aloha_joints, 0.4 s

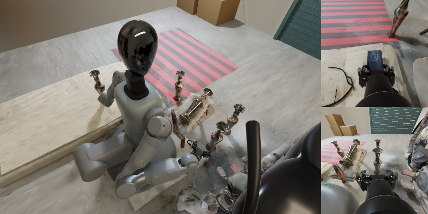R joints -112 78 72 136 16 -35 -43, 292 -319 406, 76 26 -59, 29 -96 -5, 97. L joints 83 -62 -72 -78 9 34 52, 285 612 155, 48 1 -88, 2 -100 0, 80. Camera -247 -588 1479, 35 53 -78, 84 -55 0
[1.440, -1.088, -1.257, -1.365, 0.151, 0.600, 0.911, 0.83, -1.947, 1.360, 1.254, 2.378, 0.284, -0.619, -0.752, 1.00]

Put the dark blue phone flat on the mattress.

[1.410, -1.103, -1.240, -1.292, 0.153, 0.545, 0.885, 0.40, -1.947, 1.360, 1.254, 2.378, 0.284, -0.619, -0.752, 1.00]
